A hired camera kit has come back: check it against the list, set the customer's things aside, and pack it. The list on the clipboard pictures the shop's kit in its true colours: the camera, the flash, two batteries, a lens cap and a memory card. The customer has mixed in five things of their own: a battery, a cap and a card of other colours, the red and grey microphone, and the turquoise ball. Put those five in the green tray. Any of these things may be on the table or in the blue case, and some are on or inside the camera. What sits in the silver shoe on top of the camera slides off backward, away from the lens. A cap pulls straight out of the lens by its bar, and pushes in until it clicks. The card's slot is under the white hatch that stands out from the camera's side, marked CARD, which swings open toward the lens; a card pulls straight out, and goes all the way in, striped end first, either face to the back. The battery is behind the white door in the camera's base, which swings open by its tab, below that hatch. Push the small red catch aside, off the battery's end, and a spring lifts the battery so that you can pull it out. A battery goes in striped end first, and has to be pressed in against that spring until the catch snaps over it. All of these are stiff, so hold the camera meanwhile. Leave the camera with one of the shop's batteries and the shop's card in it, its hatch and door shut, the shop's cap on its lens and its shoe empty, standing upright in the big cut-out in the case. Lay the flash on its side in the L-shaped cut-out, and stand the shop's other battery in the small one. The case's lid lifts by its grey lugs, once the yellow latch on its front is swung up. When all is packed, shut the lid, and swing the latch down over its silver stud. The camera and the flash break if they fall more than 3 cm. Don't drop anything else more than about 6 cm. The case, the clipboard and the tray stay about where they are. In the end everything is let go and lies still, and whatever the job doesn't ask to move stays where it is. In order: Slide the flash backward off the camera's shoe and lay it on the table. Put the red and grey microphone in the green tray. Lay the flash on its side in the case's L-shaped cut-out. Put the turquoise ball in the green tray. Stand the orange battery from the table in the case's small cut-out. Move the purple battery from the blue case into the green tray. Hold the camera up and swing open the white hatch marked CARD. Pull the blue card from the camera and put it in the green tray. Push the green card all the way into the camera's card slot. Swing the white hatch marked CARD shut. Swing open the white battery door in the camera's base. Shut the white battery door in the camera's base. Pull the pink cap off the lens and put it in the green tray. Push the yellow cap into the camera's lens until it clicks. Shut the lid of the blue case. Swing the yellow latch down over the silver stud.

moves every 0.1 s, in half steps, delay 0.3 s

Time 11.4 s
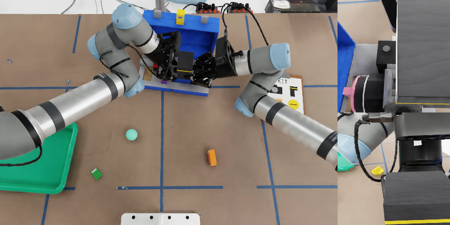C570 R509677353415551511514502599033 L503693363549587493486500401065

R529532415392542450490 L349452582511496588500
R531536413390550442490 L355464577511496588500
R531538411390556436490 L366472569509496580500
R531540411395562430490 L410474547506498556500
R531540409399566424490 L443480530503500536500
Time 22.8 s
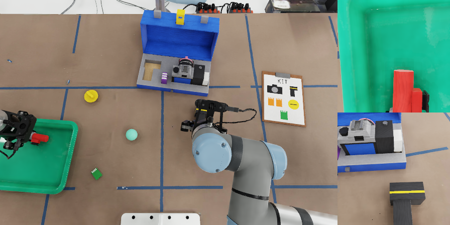C570 R523684308508587548599500483050 L366705301500600501483500401033

R503524514504500500506
R503550526506500498506
R505574540508500498506
R508590548508500498506
R508584546506500498500
R506574542
R503552530
R501532520
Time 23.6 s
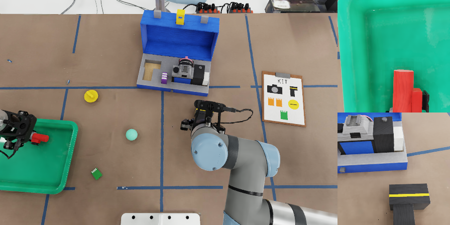C570 R524692312509586550599500483056 L366705301500600501483500401033

R500518510
R498508506
R498504502
hold
hold
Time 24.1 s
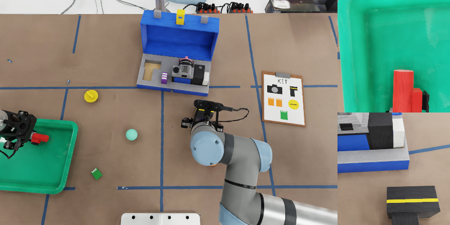C570 R525700317509585551599499483056 L366705301500600501483500401033

hold
R496498500500498502460 L500500500500502498516
R498498500500498500460 L500500500500502498516
R498498500500498500460 L500500500500502498516
L498500500498500500516
R500500500500500500460 L498500500500500500515
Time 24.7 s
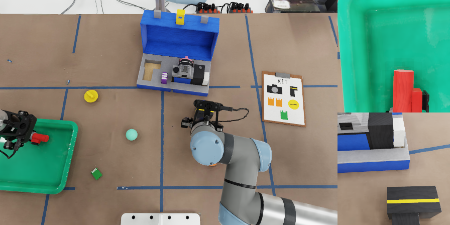C570 R524700317509585552599500483056 L366705301500600501483500401033

R500500500500500500468
R500500500500500500468
R500500500500500500468
hold
hold
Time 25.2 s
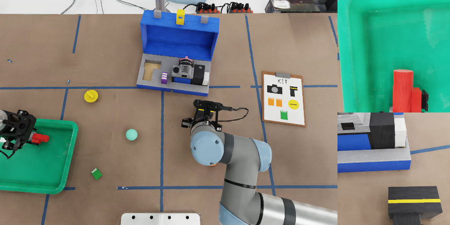C570 R524700317509585552599500484033 L366705301500600500483500402049

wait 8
R500474500 L500470500
R500448502 L500442500
R485402517 L544426502500498492500
R469366531 L586418503499494486500
R444350556 L640434505499492476500
R423344577498498502490 L682452505499490468500
R400372602 L710468506499488464500
R380400621 L726478506499488460500
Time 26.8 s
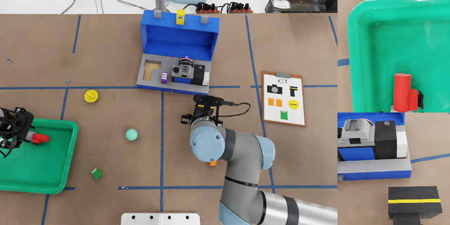C570 R523691319509585552599499484033 L370698301503600500483501401049

R369434635 L734484505497486460500
R359458645498498500490 L736488505497486460500
R353476650 L738488505494486458500
R352488654 L738490505494488458500
R352510652498498502490 L736490503494488458500
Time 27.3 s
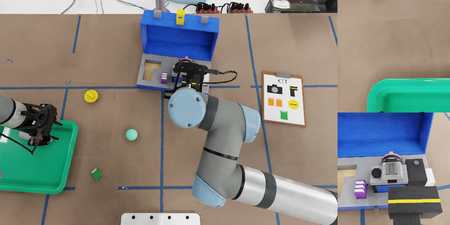C570 R508673334508586551599500484033 L401693302521598500490502401049

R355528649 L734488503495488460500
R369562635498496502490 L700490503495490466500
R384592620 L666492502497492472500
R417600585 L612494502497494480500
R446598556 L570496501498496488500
